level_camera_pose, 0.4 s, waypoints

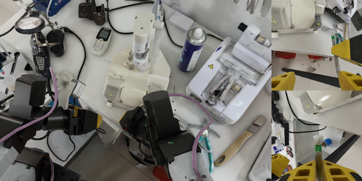R -24 705 197, -55 73 41, 62 68 -39, 7. L -115 682 203, 79 59 20, 61 -68 -40, 54. Camera 831, 0 92 38, 100 0 0
R494676299445573541562568461007 L471671301579559520561432460054

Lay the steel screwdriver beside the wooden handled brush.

R511677295468587537568548445000 L473675307567564537573451453056
